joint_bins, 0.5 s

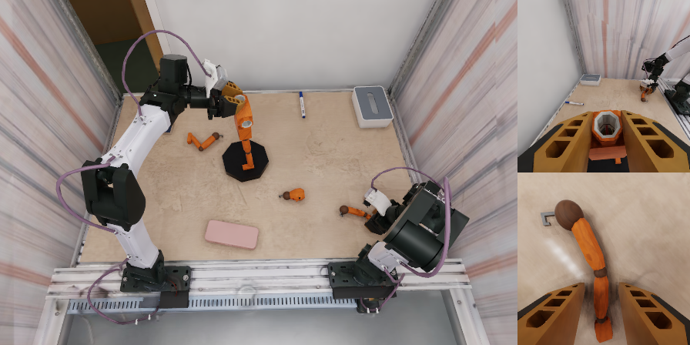R joints -43 80 30 -40 -26 -91, 175 -375 16, 28 31 -91, 74 -68 -1, 43. L joints -15 103 95 -22 61 27, 410 45 332, 17 -96 -23, -98 -17 0, 35. Camera -171 4 939, 50 -1 -87, -2 -100 0

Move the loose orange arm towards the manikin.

128 128 128 128 128 128 115 130 158 182 38 150 198 0
